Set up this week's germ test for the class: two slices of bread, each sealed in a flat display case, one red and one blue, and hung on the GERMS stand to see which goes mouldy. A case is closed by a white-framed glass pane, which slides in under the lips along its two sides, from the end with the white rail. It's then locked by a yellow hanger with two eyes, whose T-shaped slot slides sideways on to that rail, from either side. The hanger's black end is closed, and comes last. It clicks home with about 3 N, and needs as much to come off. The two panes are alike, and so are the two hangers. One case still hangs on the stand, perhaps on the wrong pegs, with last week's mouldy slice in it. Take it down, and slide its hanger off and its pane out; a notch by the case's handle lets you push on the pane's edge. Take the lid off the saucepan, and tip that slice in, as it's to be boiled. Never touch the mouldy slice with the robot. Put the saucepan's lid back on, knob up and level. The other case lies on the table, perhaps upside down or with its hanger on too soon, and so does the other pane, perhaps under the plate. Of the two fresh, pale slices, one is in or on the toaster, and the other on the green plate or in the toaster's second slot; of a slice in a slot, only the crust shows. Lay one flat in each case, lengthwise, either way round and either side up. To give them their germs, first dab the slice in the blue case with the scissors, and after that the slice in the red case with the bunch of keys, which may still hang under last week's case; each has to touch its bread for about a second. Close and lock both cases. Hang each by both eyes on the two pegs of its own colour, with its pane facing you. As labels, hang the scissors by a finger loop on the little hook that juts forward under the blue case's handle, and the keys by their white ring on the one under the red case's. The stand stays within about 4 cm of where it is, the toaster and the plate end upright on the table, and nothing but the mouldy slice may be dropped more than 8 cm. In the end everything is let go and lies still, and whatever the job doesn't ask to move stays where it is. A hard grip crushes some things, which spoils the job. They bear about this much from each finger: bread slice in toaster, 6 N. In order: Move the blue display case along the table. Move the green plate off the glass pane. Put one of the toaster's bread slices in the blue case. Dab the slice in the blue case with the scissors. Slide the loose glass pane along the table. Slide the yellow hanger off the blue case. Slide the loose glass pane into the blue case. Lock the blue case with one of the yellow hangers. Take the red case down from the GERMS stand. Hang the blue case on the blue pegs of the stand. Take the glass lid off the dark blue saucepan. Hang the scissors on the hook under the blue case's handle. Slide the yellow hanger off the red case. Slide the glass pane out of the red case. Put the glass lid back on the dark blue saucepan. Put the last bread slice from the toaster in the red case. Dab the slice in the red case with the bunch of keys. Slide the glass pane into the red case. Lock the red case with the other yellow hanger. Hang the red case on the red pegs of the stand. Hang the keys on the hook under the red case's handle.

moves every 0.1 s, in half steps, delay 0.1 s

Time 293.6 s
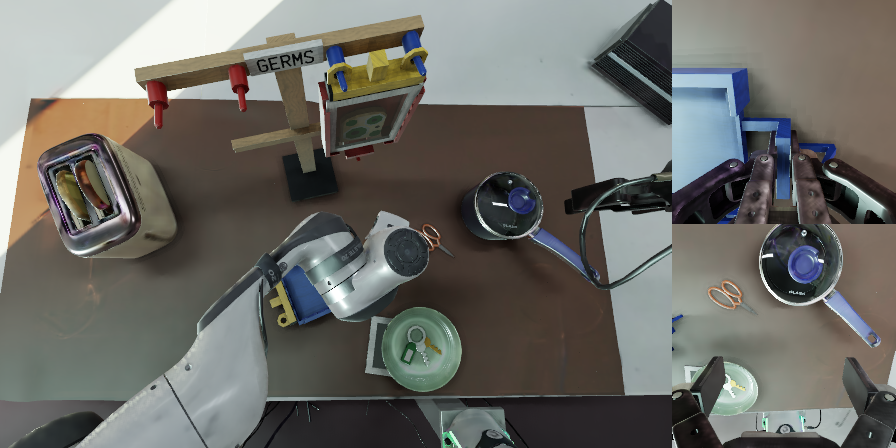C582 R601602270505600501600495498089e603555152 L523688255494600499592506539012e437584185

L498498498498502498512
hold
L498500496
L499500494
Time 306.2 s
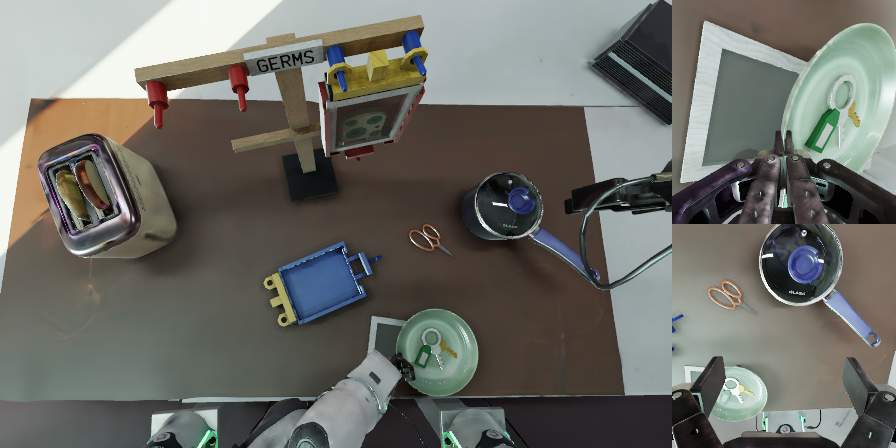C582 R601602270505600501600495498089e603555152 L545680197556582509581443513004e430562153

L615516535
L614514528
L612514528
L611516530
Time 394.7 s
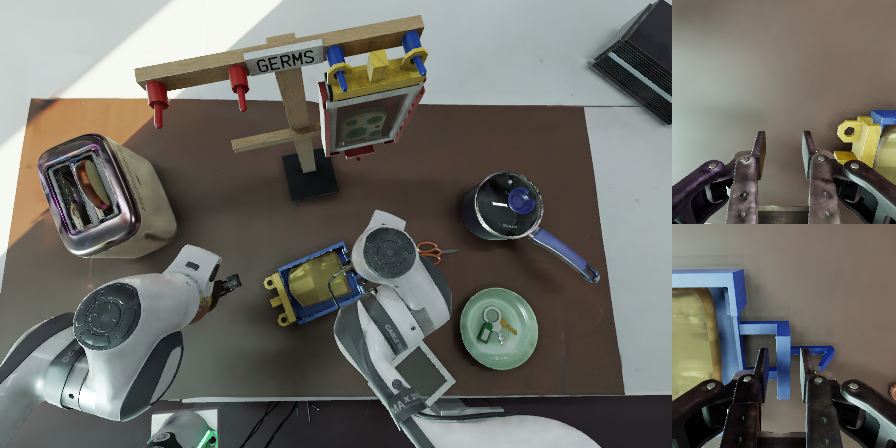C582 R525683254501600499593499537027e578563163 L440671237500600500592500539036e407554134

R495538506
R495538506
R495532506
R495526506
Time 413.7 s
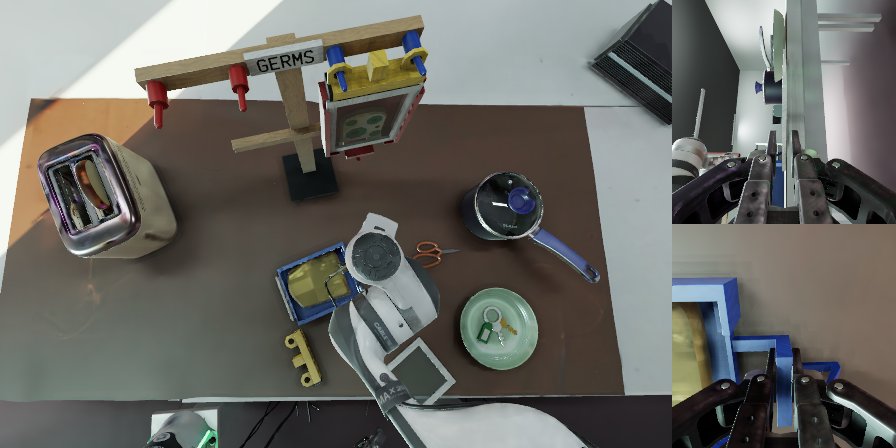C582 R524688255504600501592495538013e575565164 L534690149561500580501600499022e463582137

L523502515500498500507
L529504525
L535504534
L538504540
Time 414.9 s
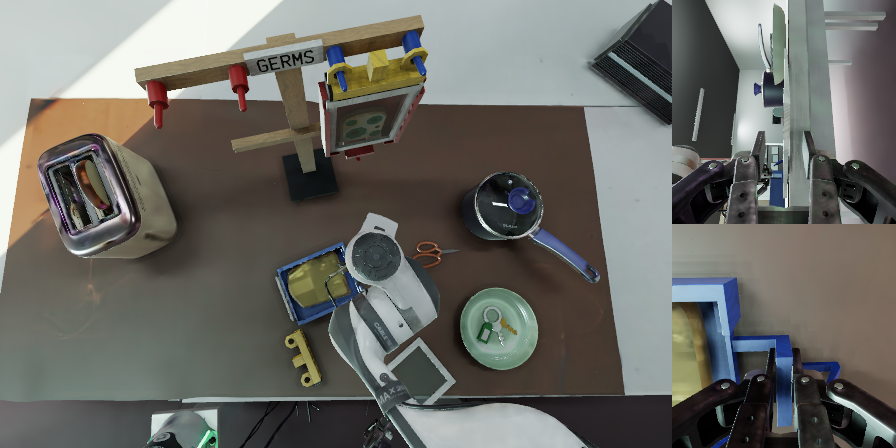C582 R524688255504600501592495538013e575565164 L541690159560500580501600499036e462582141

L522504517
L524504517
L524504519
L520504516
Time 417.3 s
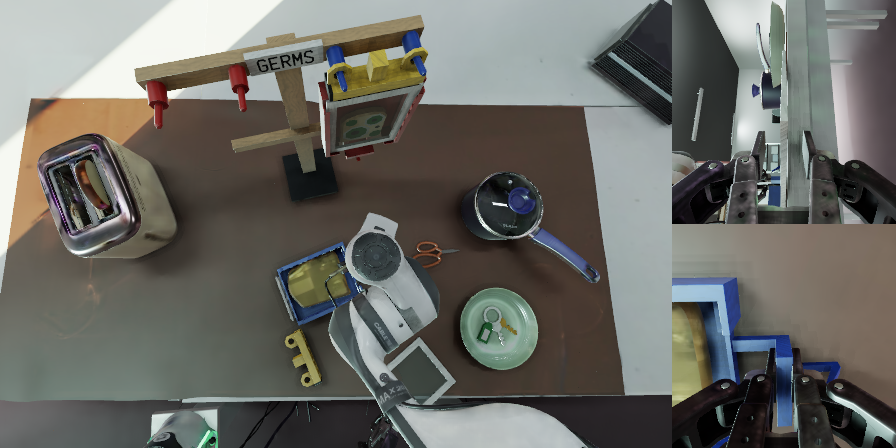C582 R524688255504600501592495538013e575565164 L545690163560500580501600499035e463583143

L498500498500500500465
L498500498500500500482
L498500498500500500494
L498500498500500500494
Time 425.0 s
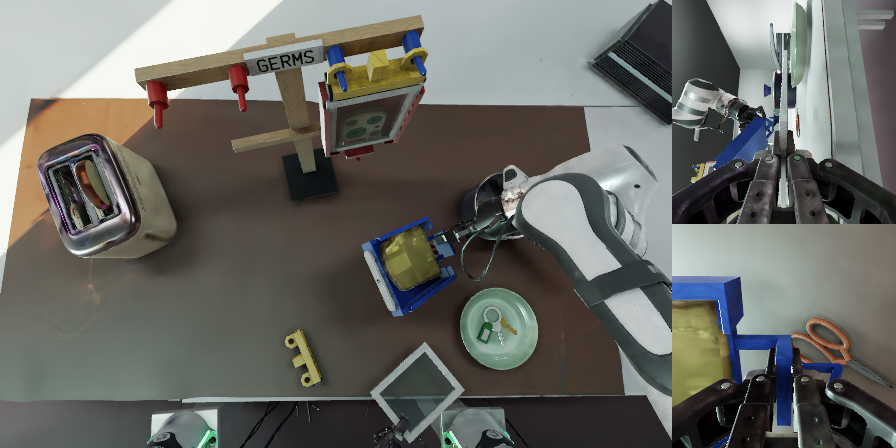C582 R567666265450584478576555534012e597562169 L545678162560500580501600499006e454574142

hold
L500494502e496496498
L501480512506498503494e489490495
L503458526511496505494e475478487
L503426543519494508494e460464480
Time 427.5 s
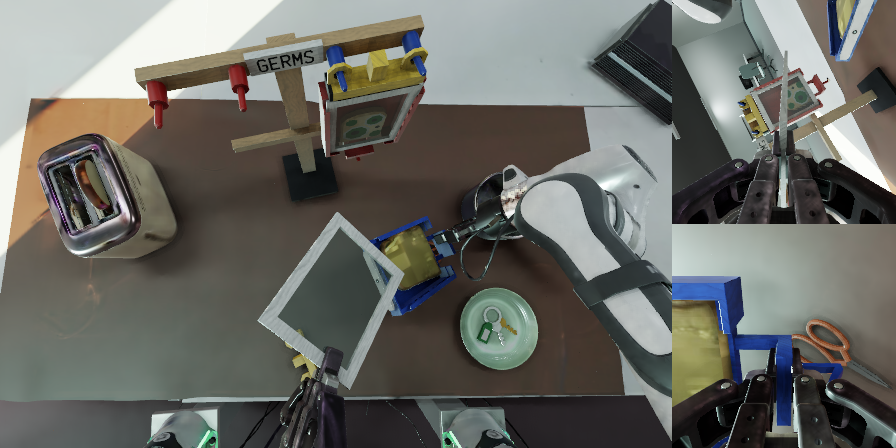C582 R567666265450584478576555534012e596562169 L502592226534532588454588485006e360569160

L504540478460544496494e433610593
L509530473467540492494e447600579
L511518471473534491494e459586564
L509502471481526490494e471566547
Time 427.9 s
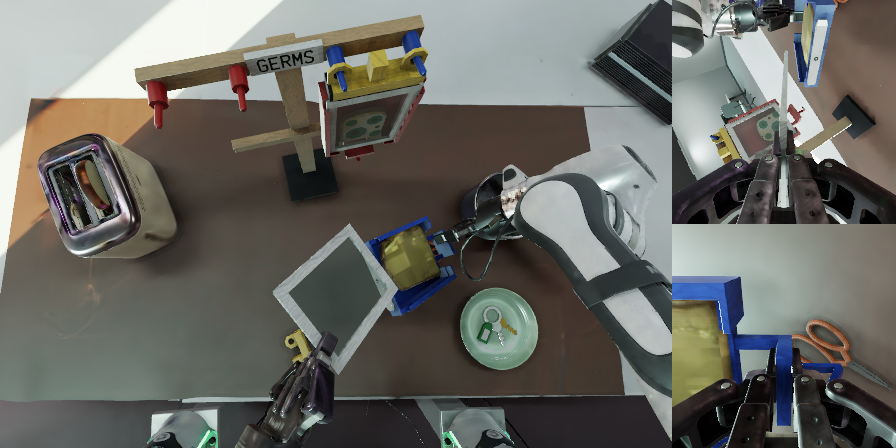C582 R567666265450584478576555534012e596562169 L501602227546548574449583478006e352581172

L509488475487518491494e479548530
L507478477491512491494
L506472479493510491494
L506472483493508491494
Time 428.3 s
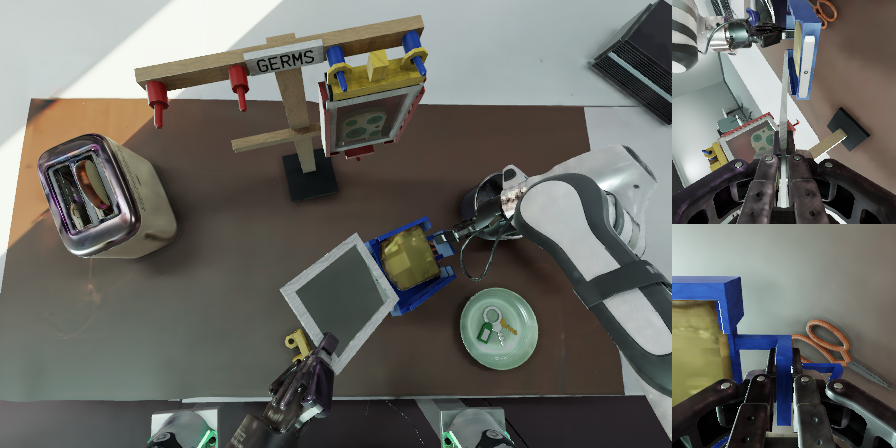C582 R567666265450584478576555534012e596562169 L502605226550551569447582478006e350587176

L504472482493508491494
L503470488495508491494
L501474494497506494494
L500482498496502496494
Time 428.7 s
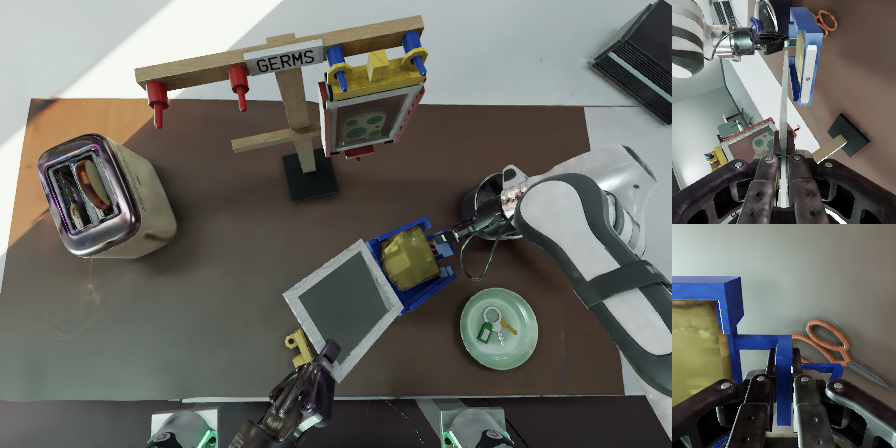C582 R567666265450584478576555534012e596562169 L502603224554552567449583477006e350588176

L500492500
L504498500
L504500500
hold
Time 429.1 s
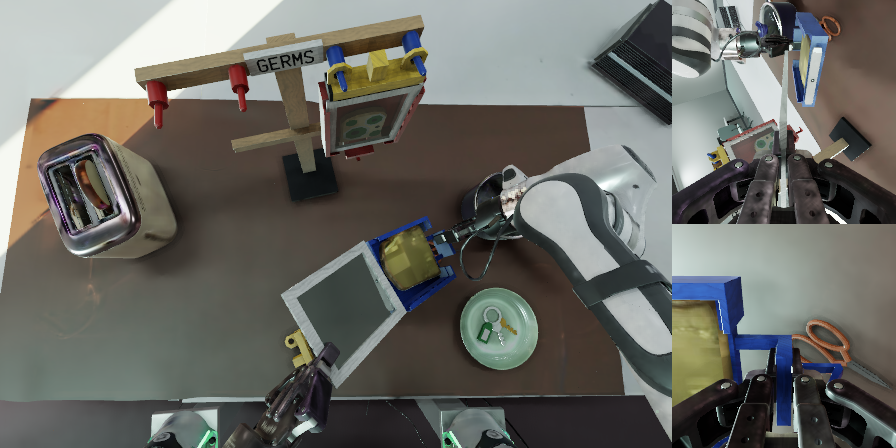C582 R567666265450584478576555534012e596562169 L502601223556551565450584476006e348590177

L502502504
L500502504
L499502506
L500504504
L500502504
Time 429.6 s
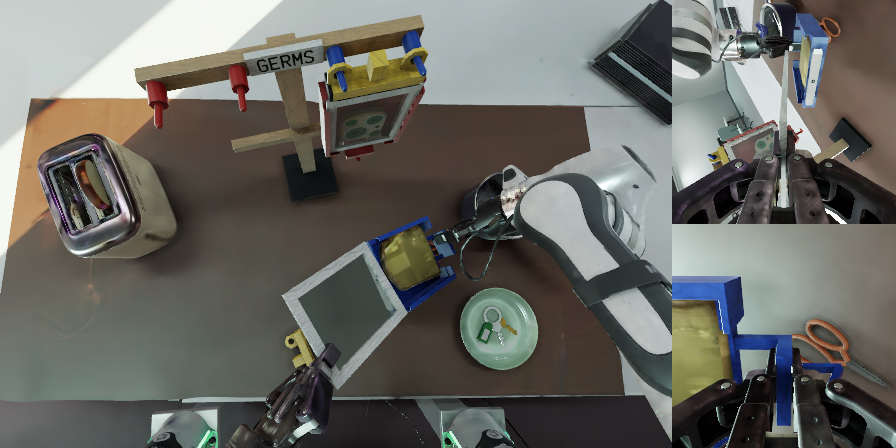C582 R567667265450584478576554534012e596562169 L502601223556552565450584476006e349590177

hold
hold
hold
hold
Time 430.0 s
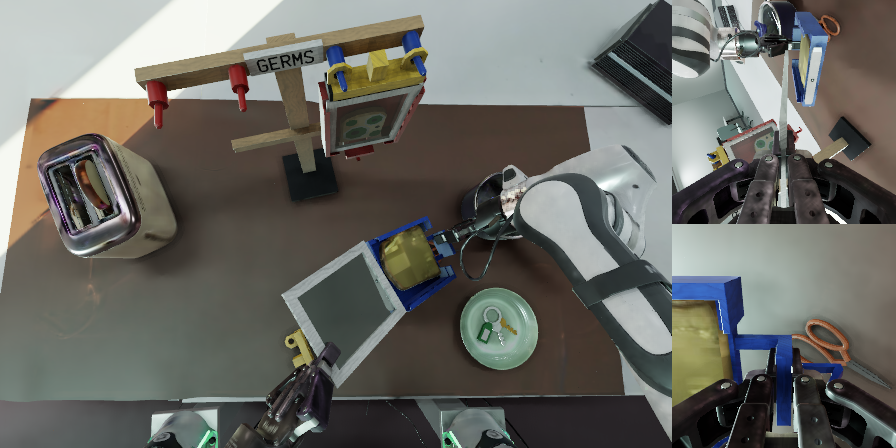C582 R567667265450584478577554534012e596562169 L502601223555552565450583476006e349589177

hold
hold
hold
hold
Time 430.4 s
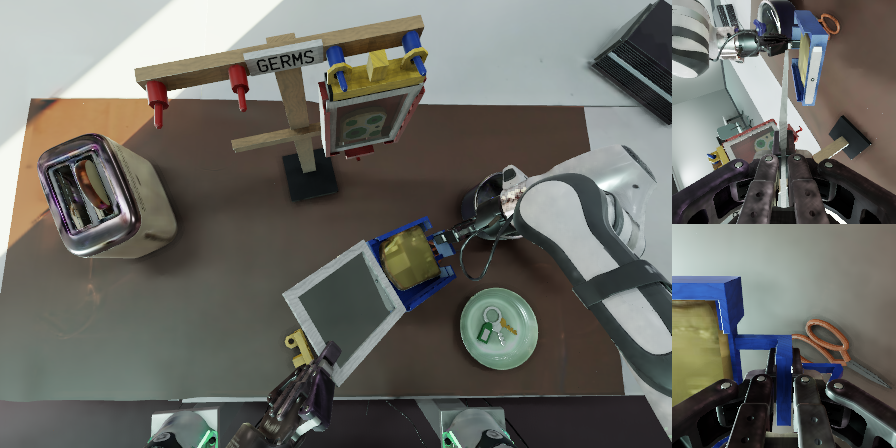C582 R567667265450584478577554534012e596562169 L503602224555552566449583476006e350589177

hold
L508516503502500498494
L515534508502500496494
L525550511504502496494
L533562514507502495494
L533564510507504495494
L532562503507504495494
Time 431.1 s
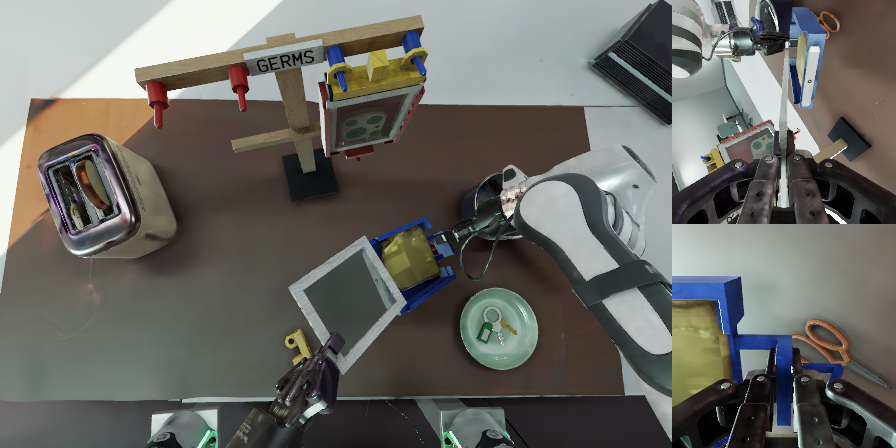C582 R567667265450584478577554534012e596562169 L505607226554551567450583477006e351587177

L522552498505504494494
L513544493504504496494
L505534490
L501528488502504500494
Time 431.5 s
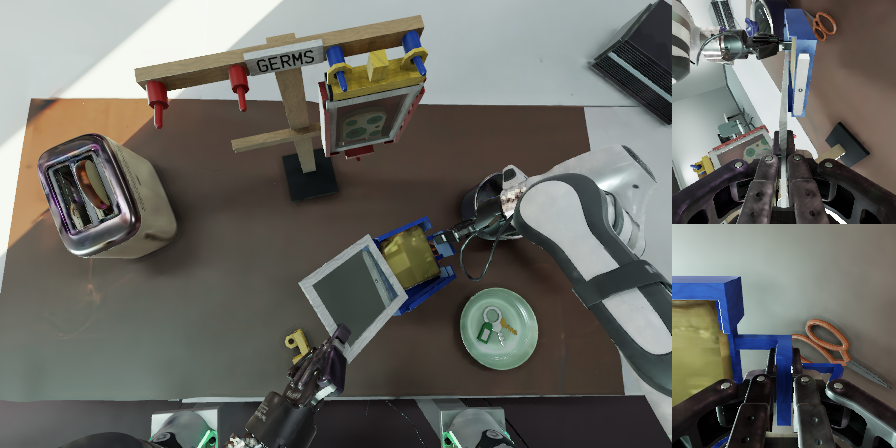C582 R567667265450584478577554534012e596562169 L507614227554550568450584477006e353587179

L502520486
L504516486
L505514487500504500494
L506512483
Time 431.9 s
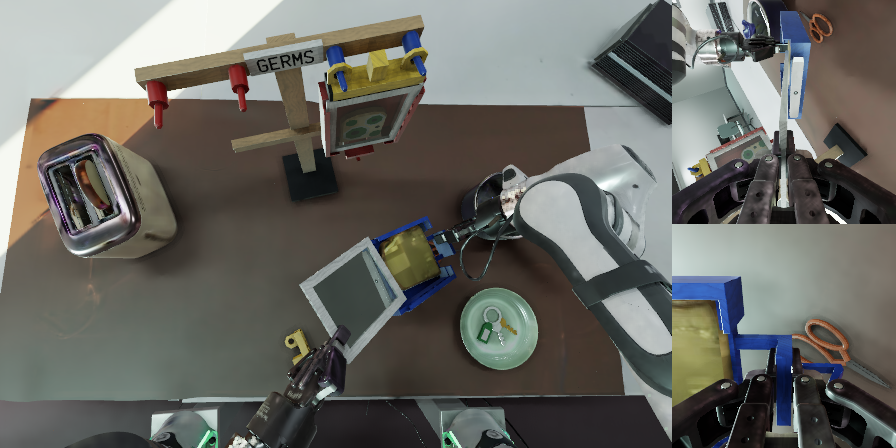C582 R567667265450584478577554534012e596562169 L507616226554551567450583477006e353587179

L508512481500504502494
L509512477
L508512479498506502494
L506510483496506502494
L504510486496508502494
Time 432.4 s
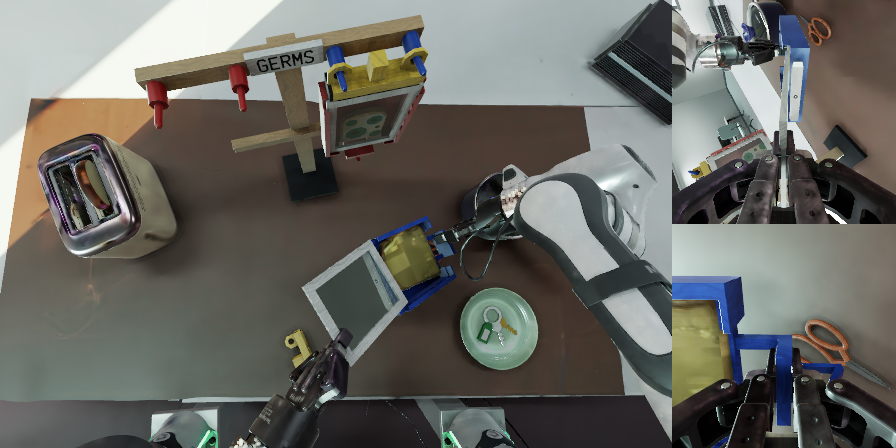C582 R567666265450584478577554534012e596562169 L508616225554551567449583478006e354586179

L501510488494510501494
L503508488494512501494
L501508490494514499494
L503510494492516499494
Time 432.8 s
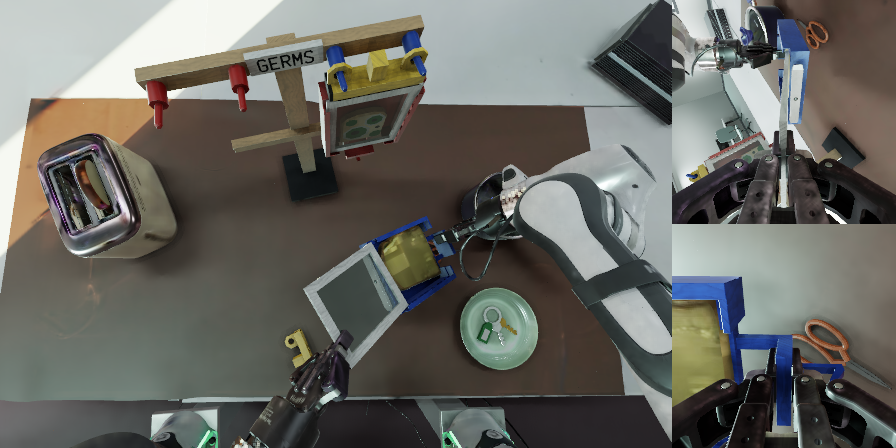C582 R567667265451584478577554534012e596562169 L508617224555552565448582477006e354586179

L504514500492516499494
L506516505490516497494
L506518505490516497494
L507518507490518497494
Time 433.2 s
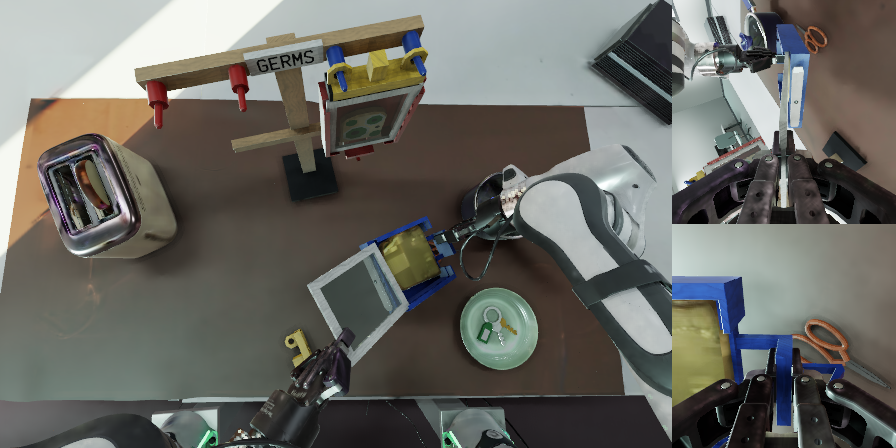C582 R567667265451584478577554534012e596562169 L509617225557554562448582477006e353587179

L507520507490518497494
L511522507490518495494
L515524508491516493494
L514520502491514493494
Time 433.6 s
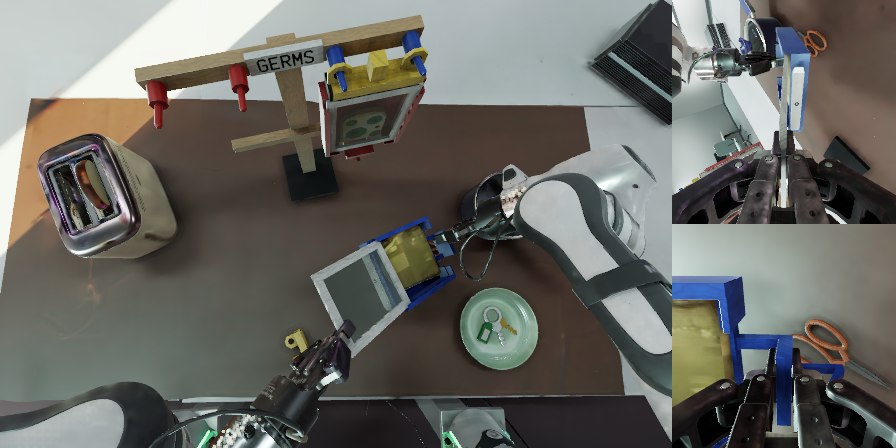C582 R567667265451584478577554534012e596562169 L509619228560555559447582477006e353588180

L514520502493514493494
L514518502495514493494
L514518502495512493494
L516518504495512491494
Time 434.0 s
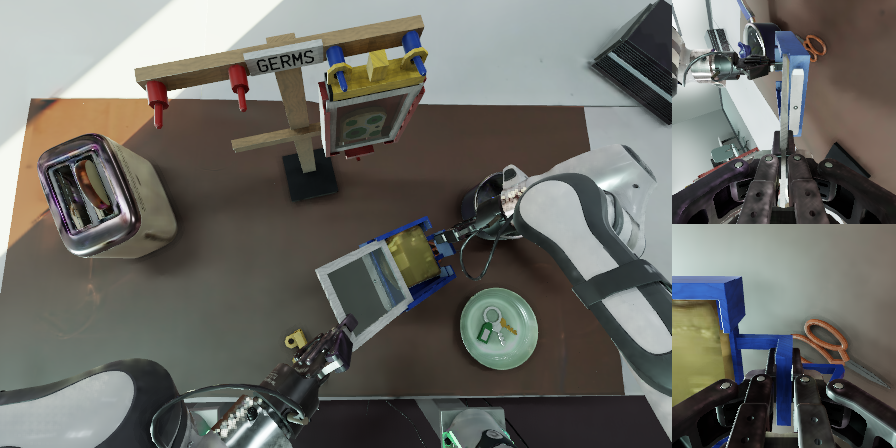C582 R567667265451584478577554534012e596562169 L510620229561556556448582476006e353590182

R496498500 L517520506497512492494
R496496500 L519520508497514492494
R494496497 L518518504497512494494
R492496495 L516516500499512494494
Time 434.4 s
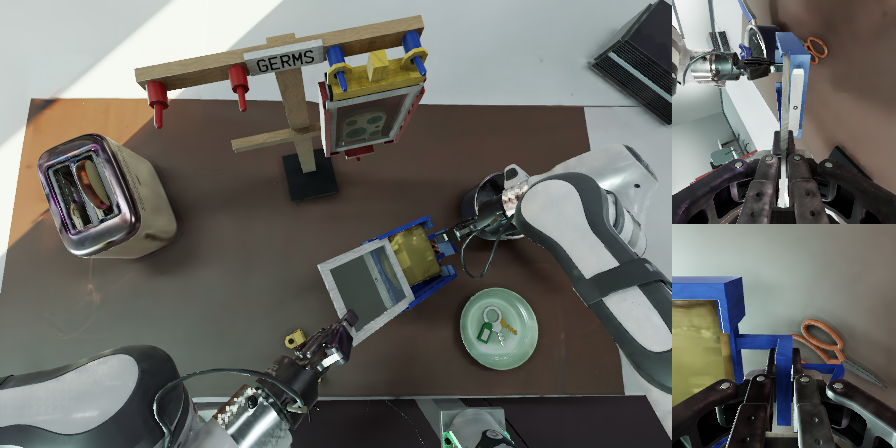C582 R568667266451584478577554534012e596562170 L511621231563555554449582476006e353591183

R490494495 L517514496499510494494
R490494495 L517514496498510496494
R491494493 L517514496498510496494
R491496493 L517514496498510496494
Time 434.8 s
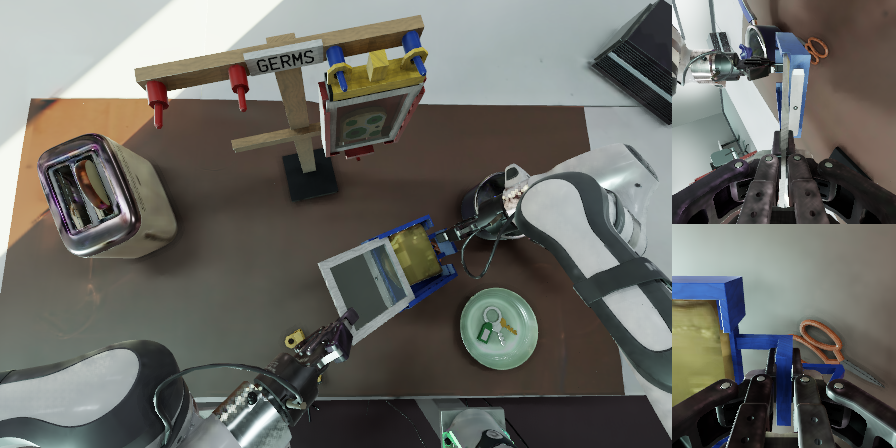C582 R568667266451584479577554534012e596563170 L511621231564555554449583476006e353592184

R489496493 L517514494498510496494
R487494493 L515512494498510496494
R487494493 L515512494498508496494
R487492493 L515512494498508496494
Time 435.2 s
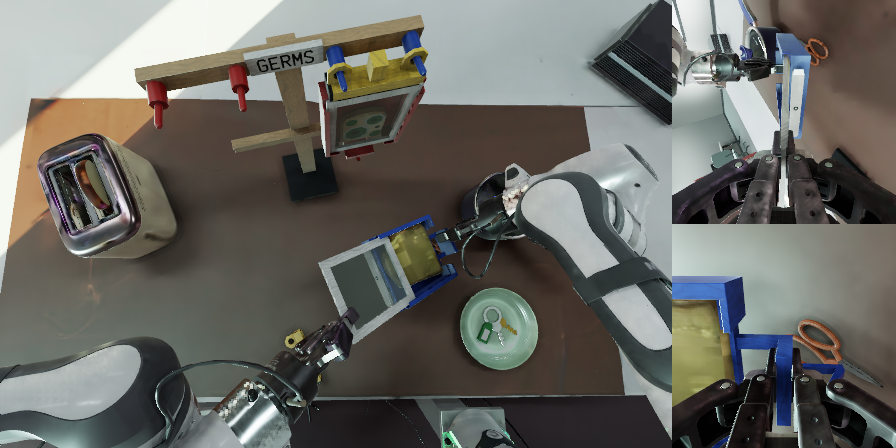C582 R569667266451584479578553534012e596563170 L511622232564555553449583476006e353593185

R487492493 L515512494498508496494
R487492493 L515512494498508496494
R487492493 L515512494498508496494
R487492491 L515512494498508496494
R487494491 L515512494498508496494
R487494491 L515512494498508496494
R487492491 L515512494498508496494
R487492491 L509510491498506496494
R487492491 L503508490501504494494
R487492491 L497506488501502492494
R487494491 L492506485501500490494
R487494489 L490506485501498488494
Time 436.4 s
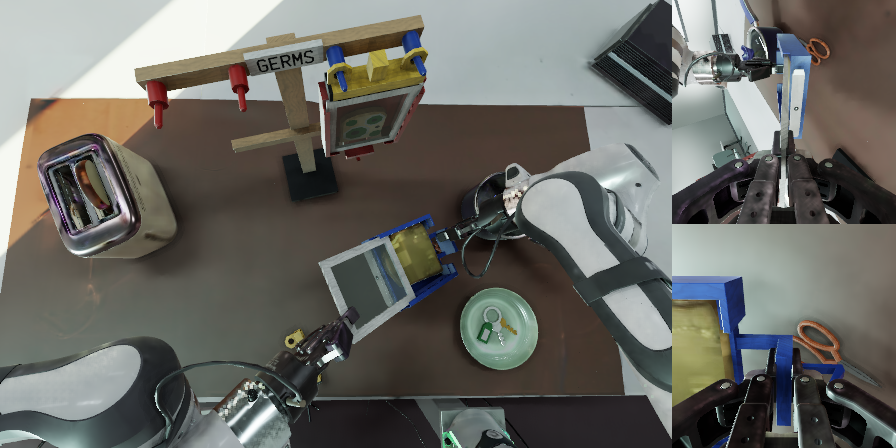C582 R569667267451585479578553534012e596563170 L511622232565554554450583477006e353593185

R487496489 L485508486501498488494
R489494489 L493510491501498490494
R493494491 L500512496501500492494
R499496494 L510516501499500492494
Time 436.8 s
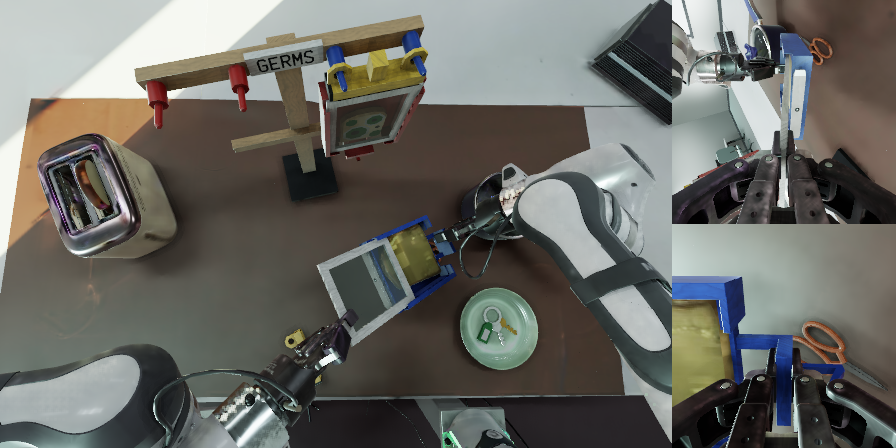C582 R567667266451584478577554535012e596563170 L511622231565551556452585477006e352594185

R502496496 L518522504499500494494
R502496496 L529528509499500494494
R502496498 L539530514
R504496500 L544530517
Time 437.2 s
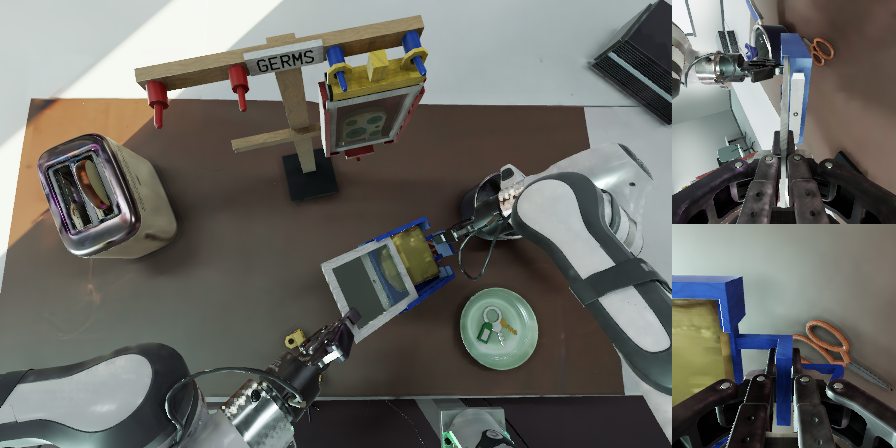C582 R566667265451584477576554535012e596563170 L513625231566550556454586477006e354595187

R506500503 L546528519
R510502503 L533518514
R510506503 L529516513
R508506505 L525514513
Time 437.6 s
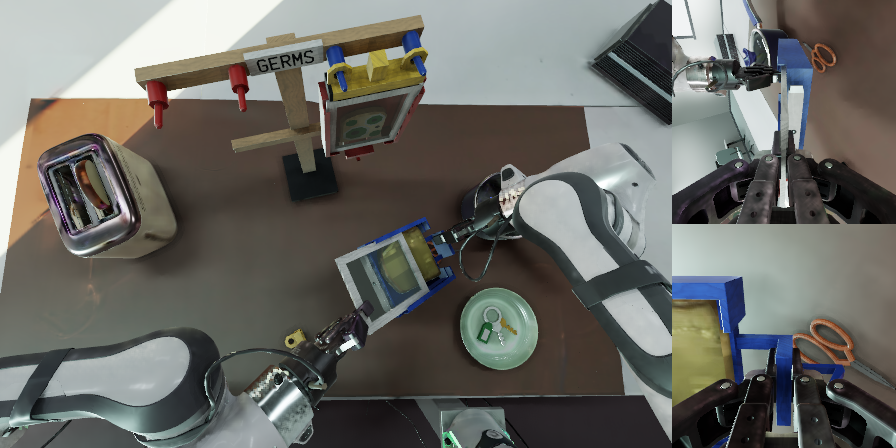C582 R566666265450584477576555535012e596562169 L519629234566551555454586477006e359596192

R508504505 L523512515
R505504507 L517508512
R503504506 L517506512
R501502506 L515506510
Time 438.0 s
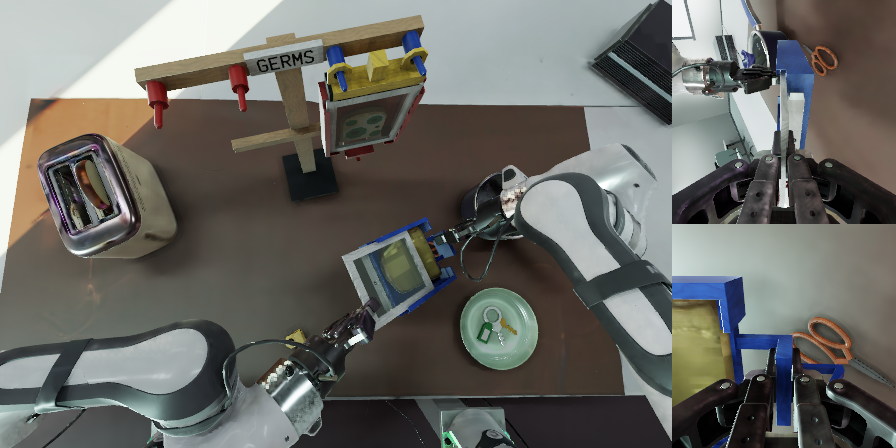C582 R567666265450584477576555534012e596562169 L522631235567551555454586477006e362597194

R502502504 L515506510
L517508510
L519508510
L515504508
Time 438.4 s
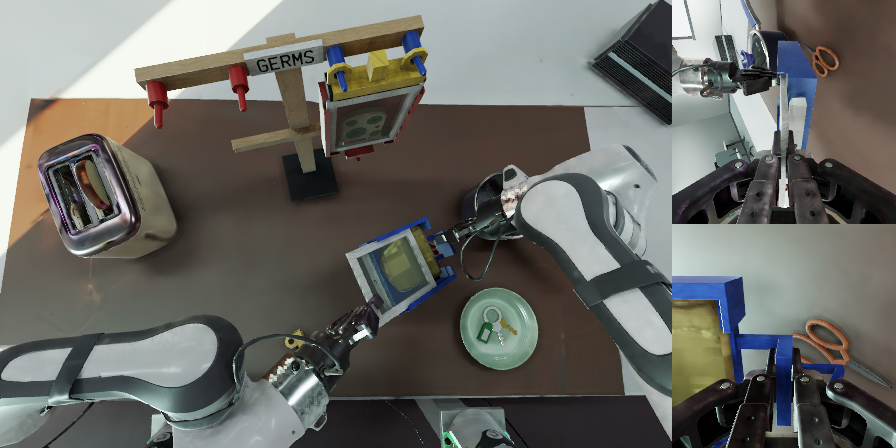C582 R567666265450584478577554534012e596562169 L524633236567551555454586477006e364598196

L511500505
L506498505
L504498502
L502496502
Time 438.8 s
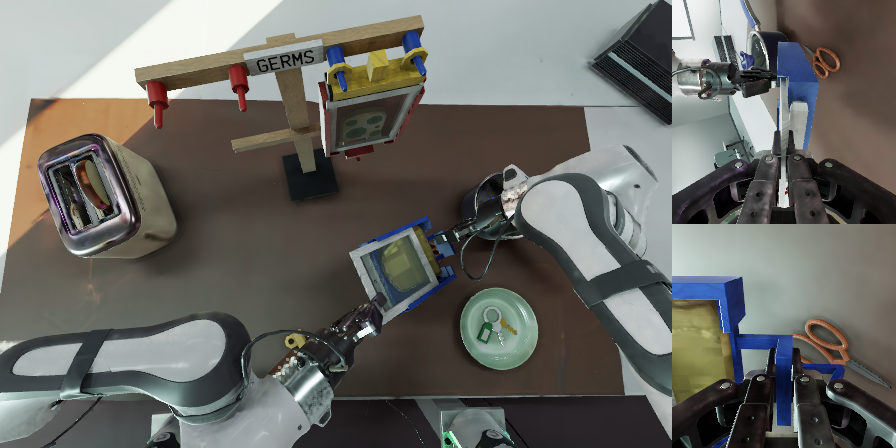C582 R567666265450584478577554534012e596562169 L525633237567551554454586476006e365598197

L502496502
L502496502
L500496502
L500496502
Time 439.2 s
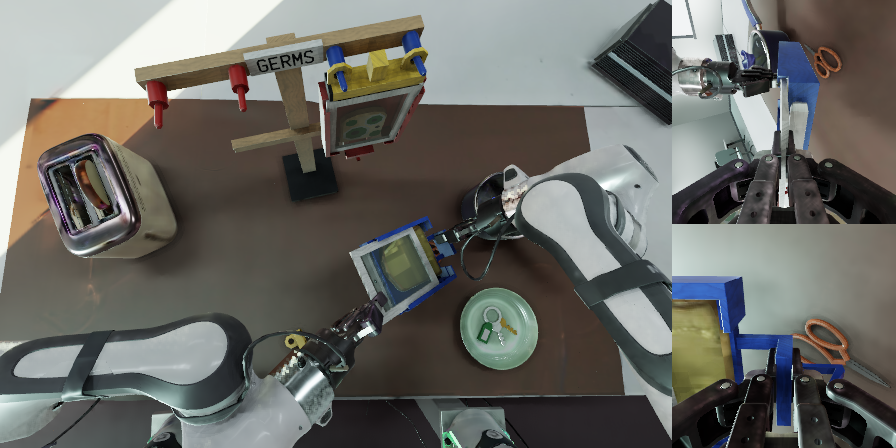C582 R567666265450584478577554534012e596562169 L525633237567550555455586476006e366598197

hold
hold
hold
hold
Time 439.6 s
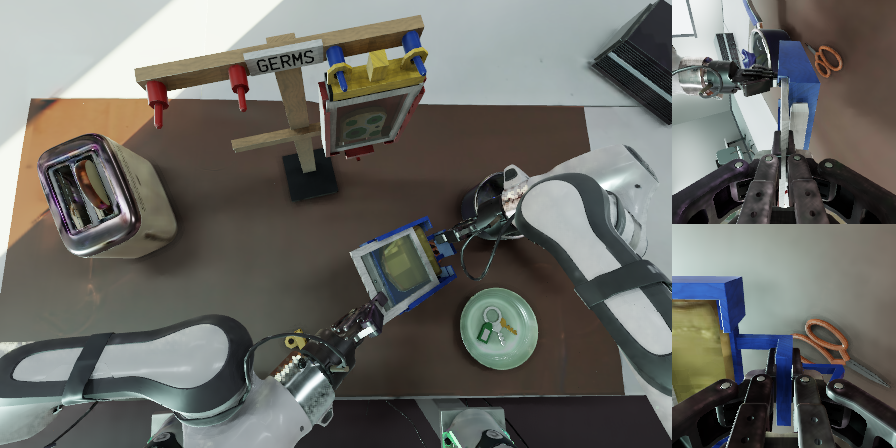C582 R567666265450584478577554534012e596562169 L526633237566550556455586477006e366597197

hold
L498496500500502500518
L498496500500502500518
L498496500500502500518
L498500500500500500507
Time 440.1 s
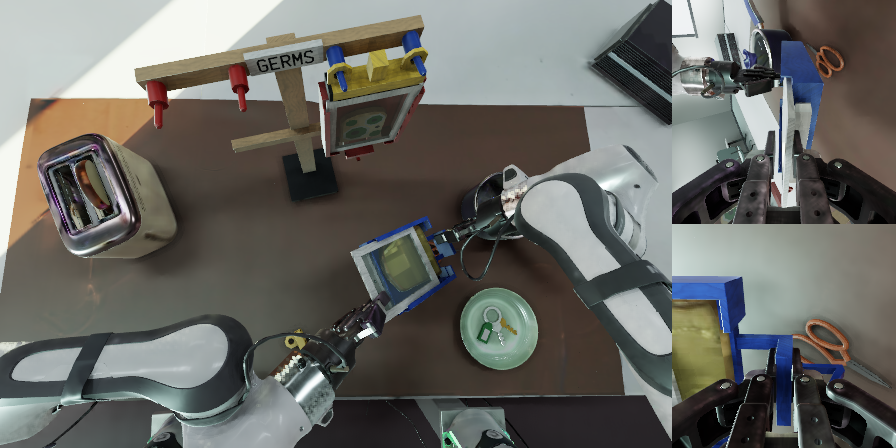C582 R567666265450584478577555534012e596562169 L526632237567549556456587477021e366597197

L496508498
L496510496
L496510496
L496510496
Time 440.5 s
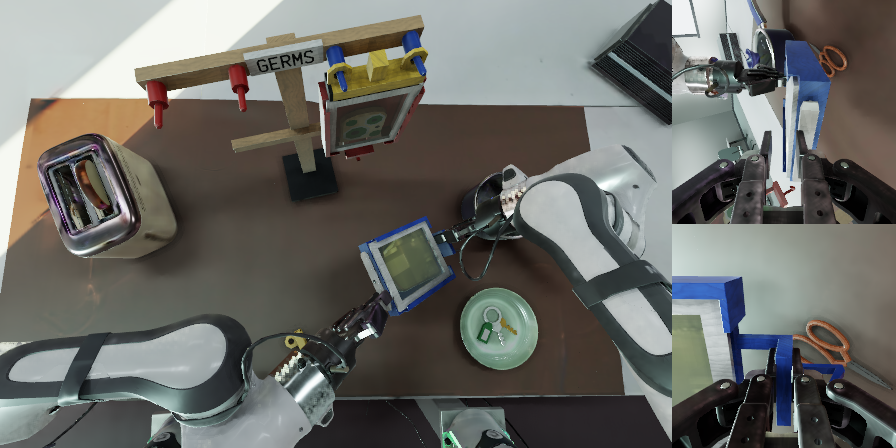C582 R567666265450584478577554534013e596562169 L526632237567549556456587477024e366597197

L496510496
L496510496
L496510498
L485498490
L478490483
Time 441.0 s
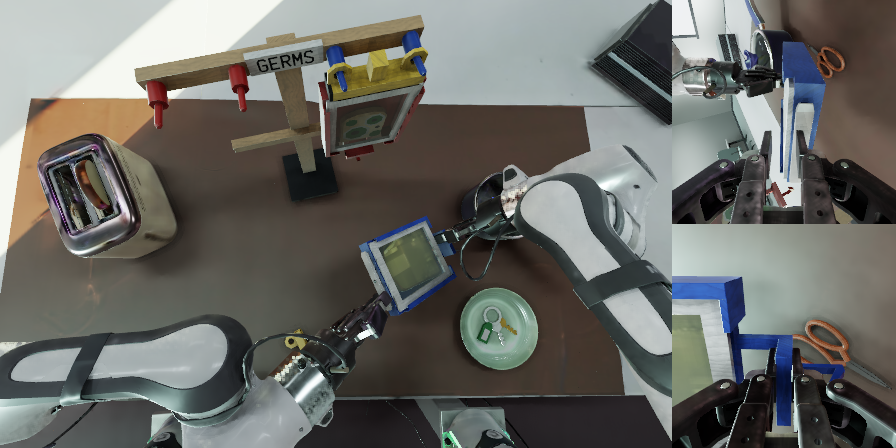C582 R567666265450584478577554534013e596562169 L526633237567549556455586477024e365597196

L472482479
L478482481
L478482483
L482486484
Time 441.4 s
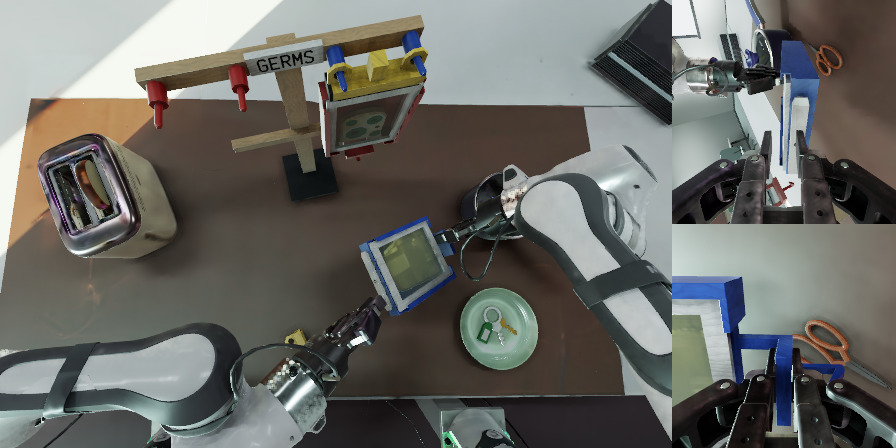C582 R567666265450584478577554534013e596562169 L523631235567548556456587479024e363596194

L484486482
L484486480
L484486482
L484488482
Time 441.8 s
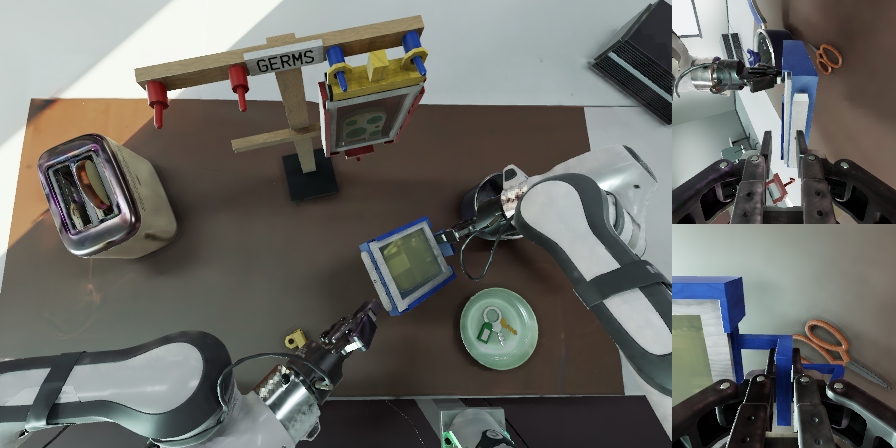C582 R567666265450584478577554534013e596562169 L521629233567548557456587479024e361596193

L485490486
L489494489
L493496491
L495498491
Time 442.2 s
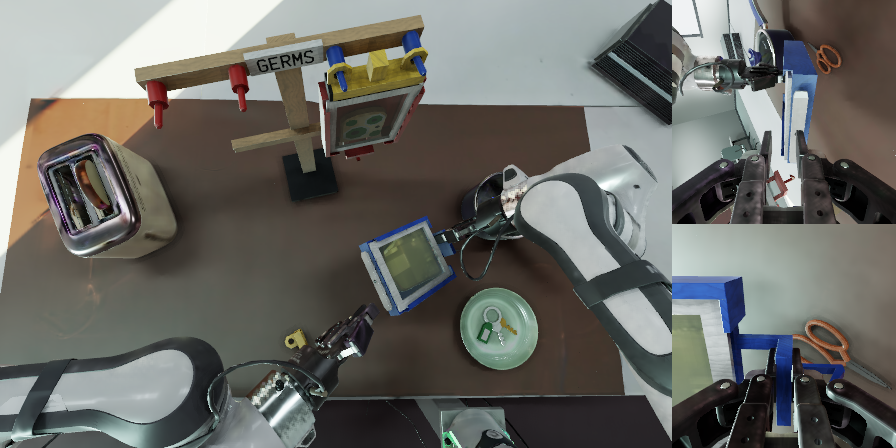C582 R567666265450584478577554534013e596562169 L519628232567548557456587479024e359595191

L495498493
L497498494
L496496496
L496496498
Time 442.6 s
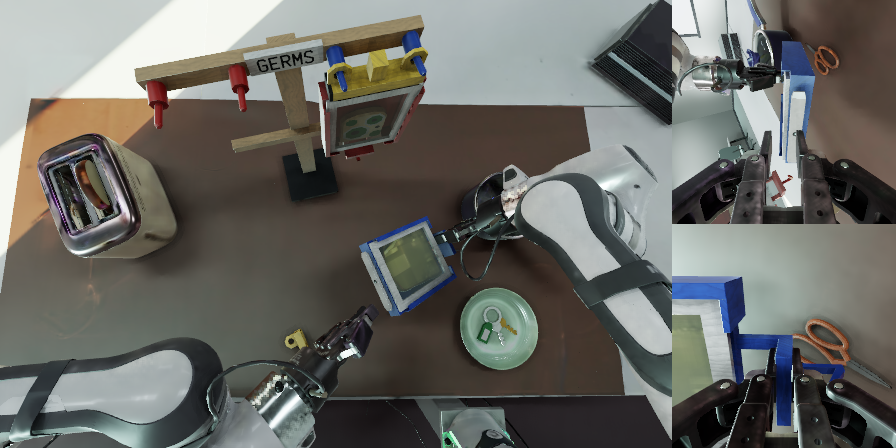C582 R567666265450584478577555534013e597562169 L519628232567549556456587477024e359595191

hold
hold
hold
hold
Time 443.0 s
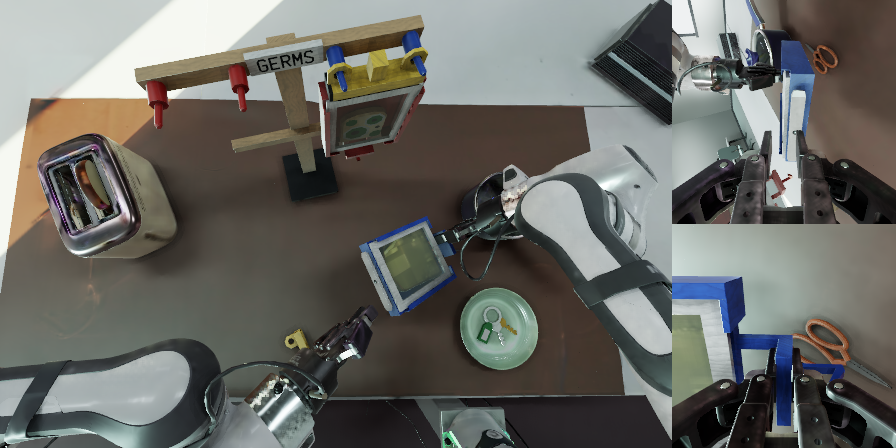C582 R567666265450584478576555534013e597562169 L519628231566549556455586477024e358595191

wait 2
L500498498e498506502
L494494499494496497500e494500495
L486486500487490495500e491490487
L478478502481482490500e489478475
L470470503475474485500e486462460
L462468500470466483500e486448446
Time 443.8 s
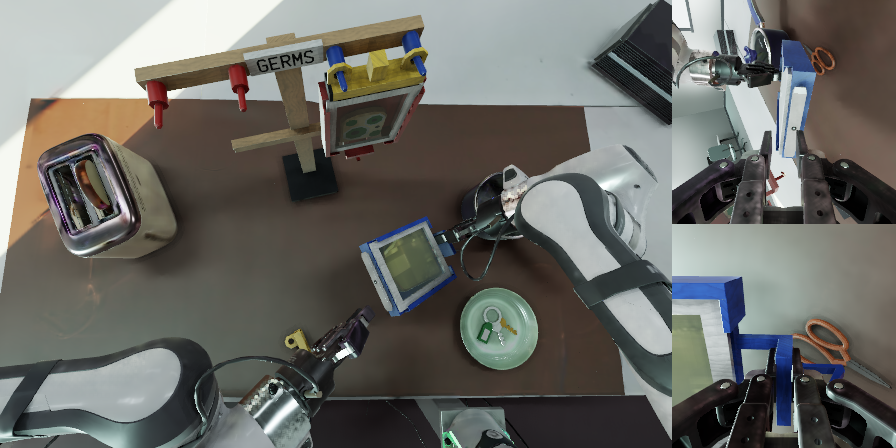C582 R567666265450584478576555534013e597562169 L517626231565552555458585469024e357595189

L458470495464458482500e489432432
L457474491460450482500e497414417
L459482486456444481500e508398404
L462492480454438481500e520386394
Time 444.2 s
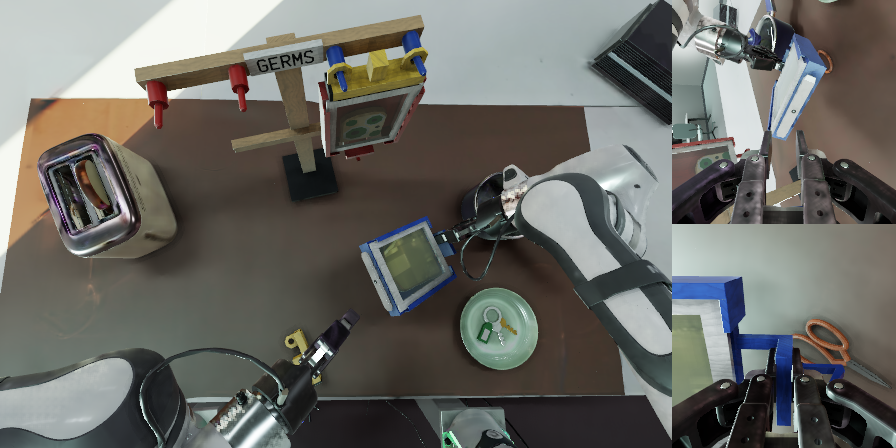C582 R567666265450584478576555534013e597562169 L508619229561558554478578441024e352590180

L467504474450432480500e533380385
L471520469448426480500e547380380
L478534463446420482500e559384380
L484552460444416482500e573388383
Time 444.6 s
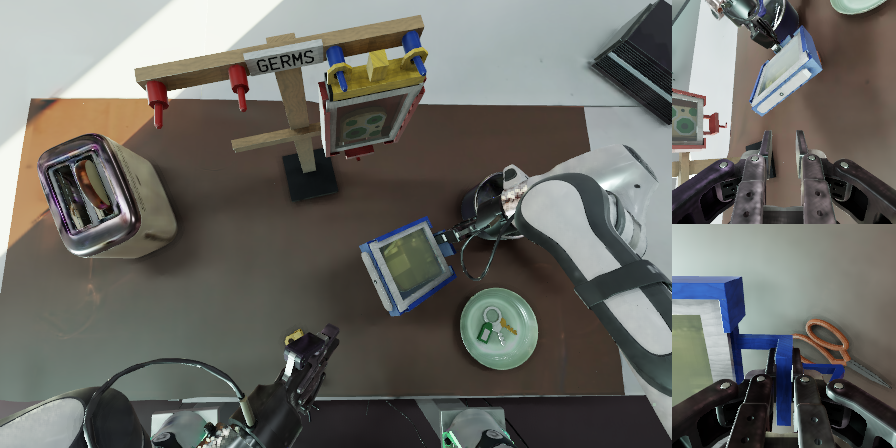C582 R567666265450584478576555534013e597562169 L502617223552566553505560420024e352580168

L489566457444410482500e585396387
L493582455443406484500e596402392
L497598453443404486500e605410401
L499610452443400488500e614420410
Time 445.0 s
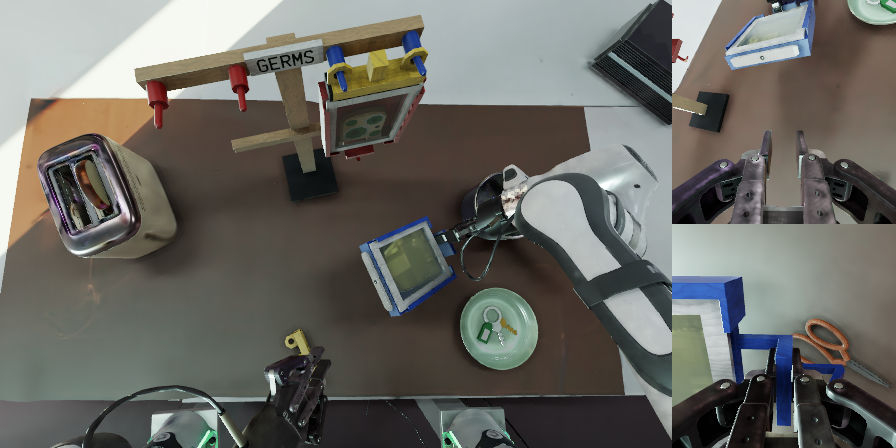C582 R567666265450584478576555534013e597562169 L498623214539579548545530416024e357569153

L501622454445398490500e621428421
L501630454447396492500e626438433
L501634454450396495500e629446446
L501638454452396499500e629454458
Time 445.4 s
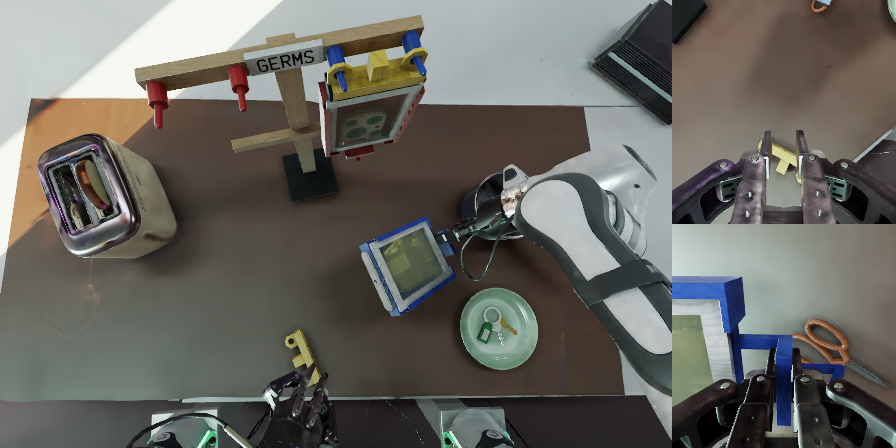C582 R567666265450584478576554534013e596562169 L496637203524590536581502441024e369560140

L501636456454398501500e626462471
L501634458457400503500e623470481
L498628460461404506500e618476491
L498620464465412506500e609480500
